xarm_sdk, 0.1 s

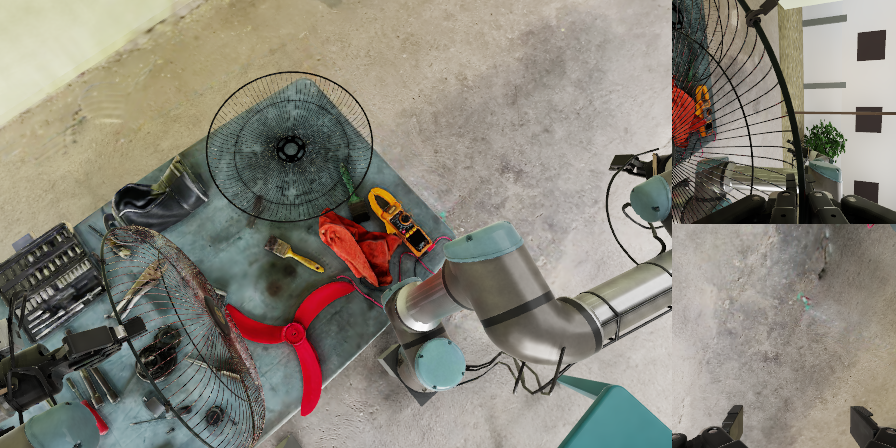R 42 -919 307, 25 -25 -93, 89 45 12, 88. L 393 97 616, -16 -95 -28, -5 -28 96, 8. Camera 173 -110 1289, 22 -18 -96, -64 -77 0
right.set_servo_cartesian([42.3, -919.1, 306.9, 172.7, 19.6, 114.4])
right.set_gripper_position(850)
left.set_servo_cartesian([392.7, 96.6, 615.7, 106.5, -0.1, -9.6])
left.set_gripper_position(75)

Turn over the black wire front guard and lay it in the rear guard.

right.set_servo_cartesian([42.1, -919.2, 307.0, 172.7, 19.6, 114.4])
left.set_servo_cartesian([399.6, 81.5, 615.5, 121.7, -0.1, -17.7])
left.set_gripper_position(0)
